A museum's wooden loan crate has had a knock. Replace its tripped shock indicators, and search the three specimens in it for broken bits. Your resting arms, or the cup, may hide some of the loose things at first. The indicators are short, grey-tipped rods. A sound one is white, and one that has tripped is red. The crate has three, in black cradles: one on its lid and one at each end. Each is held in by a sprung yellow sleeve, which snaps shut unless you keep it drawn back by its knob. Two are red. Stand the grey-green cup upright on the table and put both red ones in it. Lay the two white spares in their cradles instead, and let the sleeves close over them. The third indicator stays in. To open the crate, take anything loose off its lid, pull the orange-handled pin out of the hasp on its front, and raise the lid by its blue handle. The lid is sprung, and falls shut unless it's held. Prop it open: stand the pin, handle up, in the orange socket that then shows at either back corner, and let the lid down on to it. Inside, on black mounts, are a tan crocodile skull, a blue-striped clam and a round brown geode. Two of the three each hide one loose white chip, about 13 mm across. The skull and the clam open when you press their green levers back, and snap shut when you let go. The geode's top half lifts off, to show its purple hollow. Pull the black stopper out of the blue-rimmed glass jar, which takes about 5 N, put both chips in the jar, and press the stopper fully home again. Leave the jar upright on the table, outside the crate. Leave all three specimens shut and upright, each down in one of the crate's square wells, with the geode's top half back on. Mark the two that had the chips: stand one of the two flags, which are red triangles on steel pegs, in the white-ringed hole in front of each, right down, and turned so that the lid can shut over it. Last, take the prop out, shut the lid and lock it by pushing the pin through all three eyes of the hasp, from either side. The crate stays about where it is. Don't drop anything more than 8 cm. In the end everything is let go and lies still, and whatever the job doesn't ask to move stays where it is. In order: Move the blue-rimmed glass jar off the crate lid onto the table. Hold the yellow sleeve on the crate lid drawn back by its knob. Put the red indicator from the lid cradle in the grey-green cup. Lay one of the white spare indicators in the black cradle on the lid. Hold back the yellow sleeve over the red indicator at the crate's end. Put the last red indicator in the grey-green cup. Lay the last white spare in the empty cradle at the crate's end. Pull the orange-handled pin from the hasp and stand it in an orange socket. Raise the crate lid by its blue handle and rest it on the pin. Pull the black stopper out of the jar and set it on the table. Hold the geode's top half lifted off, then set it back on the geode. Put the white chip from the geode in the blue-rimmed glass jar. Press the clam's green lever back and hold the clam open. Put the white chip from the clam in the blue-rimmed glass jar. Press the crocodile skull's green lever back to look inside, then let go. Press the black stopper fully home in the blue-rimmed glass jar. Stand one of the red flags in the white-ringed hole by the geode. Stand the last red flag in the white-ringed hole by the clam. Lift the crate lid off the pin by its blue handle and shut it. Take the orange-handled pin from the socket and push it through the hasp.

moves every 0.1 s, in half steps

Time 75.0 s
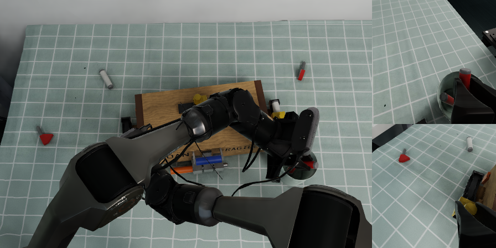C568 R462698314455565561581500559015 L556692303572564471463499407014

L496516501
L496516501
L496514501498500502514
L496514501498500502508
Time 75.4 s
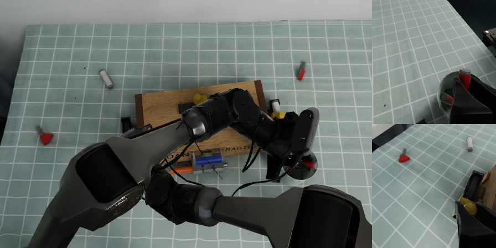C568 R462698314455565561581500559015 L556692303572564471463499407019

L496514501498500502505
L496514503
L496514503
L496514503
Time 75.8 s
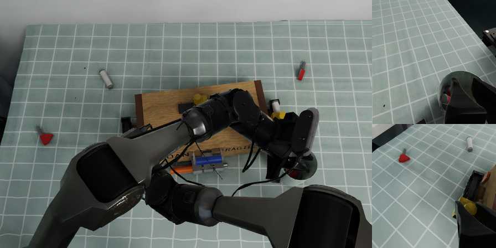C568 R462698314455565561581500559015 L556693303571564471463499407022

L496510503
L496510503
L497486505501498504500
L495460505
L488436516499492506505
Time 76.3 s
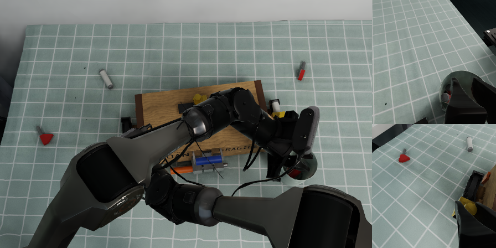C568 R462698314455565561581500559015 L556691304571565472465498407023

L479416523497488506505
L449440558488470516500
L422478590481452525500
L402504609476440528500
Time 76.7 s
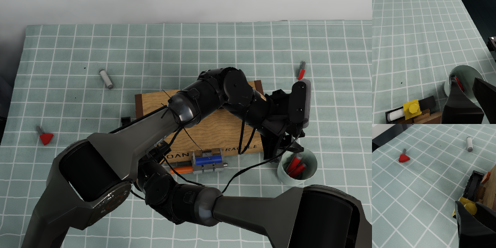C568 R462698314455565561581500559015 L549683314570569480483490402026

L395516614474436530500
L390516606474434528500
L387514601473432526500
L382510595475430522500
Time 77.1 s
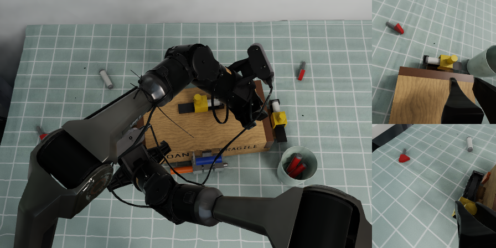C568 R462698314455565561581500559015 L532686332564577495523475406026

L377510592476428519500
L375508586476428519500
L372506584478428517500
L368504581480426515500
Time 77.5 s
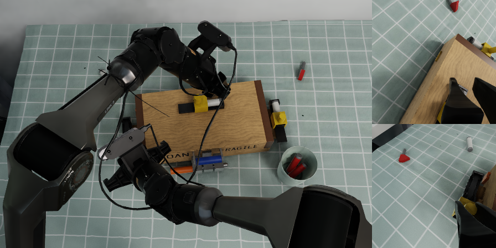C568 R462698314455565561581500559015 L512687346554584508560468427026

L363502574482424515500
L360500568484424512500
L357498564485422510500
L354500557487422510500
